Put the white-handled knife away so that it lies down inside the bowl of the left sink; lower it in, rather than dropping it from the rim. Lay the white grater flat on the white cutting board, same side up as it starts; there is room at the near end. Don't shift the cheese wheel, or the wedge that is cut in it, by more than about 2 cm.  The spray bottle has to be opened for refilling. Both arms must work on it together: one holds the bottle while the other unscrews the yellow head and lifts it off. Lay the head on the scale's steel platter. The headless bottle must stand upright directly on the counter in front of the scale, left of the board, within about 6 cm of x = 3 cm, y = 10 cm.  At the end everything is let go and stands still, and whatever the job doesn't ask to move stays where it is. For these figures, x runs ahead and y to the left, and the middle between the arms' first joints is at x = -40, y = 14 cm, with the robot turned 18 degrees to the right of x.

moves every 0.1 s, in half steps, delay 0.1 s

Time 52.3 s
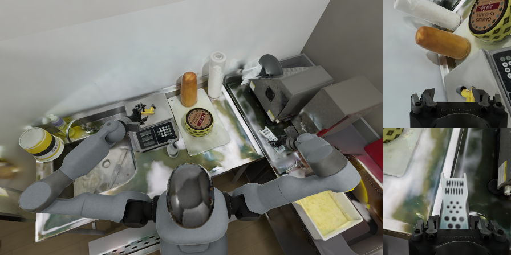C561 R612776386482586549582485556054e599644297 L431738414530556577503580440069e357687280

R380534598491426486490e460528638
R354554585490422492490e458544640
R335570566488420499490e456558638
R324584540486422505490e456572630
R323590516484428509490e457582618
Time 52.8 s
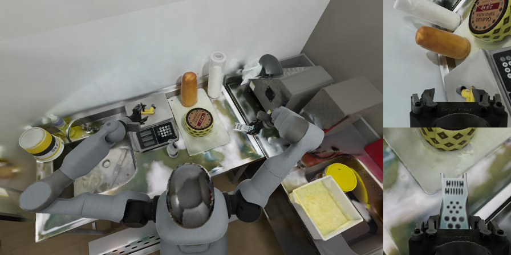C561 R577788405463590522526487596054e589653330 L431738414530556577503580440069e357687280

R330590496484434511490e461588604
R343584481485442513490e464588588
R363572472487450515490e469584571
R387560471491460512490e474572553
R417544476492472510490e482556537
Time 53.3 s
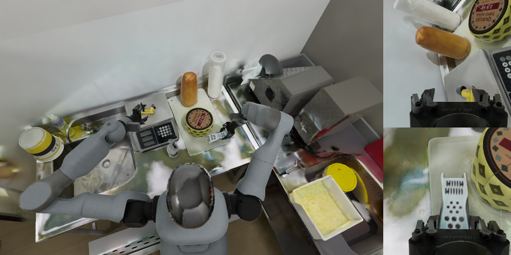C561 R536809401451586485471500596054e580674353 L431738414530556577503580440069e357687280

R449524484494484506490e489534521
R482510495498494502490e494514508
R496502500
hold
hold
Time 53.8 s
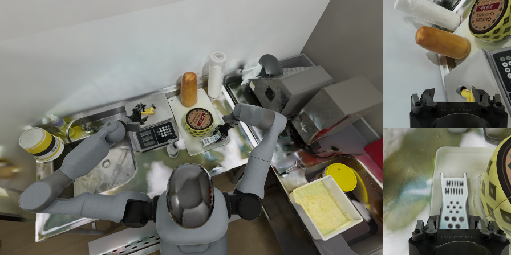C561 R530812399449584480464501593054e578680357 L431738414530556577503580440069e357687280

hold
R500506500
R500510500
R500512500
R500512498e524516499
R500512498e528518497
R496508500
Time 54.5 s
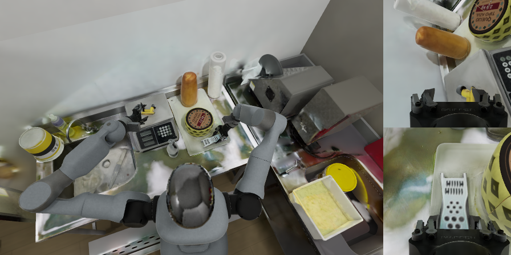C561 R530814399449584480464501593054e579682358 L431738414530556577503580440069e357687280

R498508500
R500500500
R500500500
hold
hold
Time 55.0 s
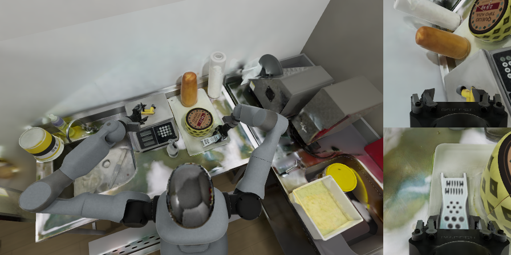C561 R530814399449584480464501593054e581683358 L431738414530556577503580440069e357687280

R500502500500500500514
R500502500500500500514
R498500498500500500511
R498500500
hold
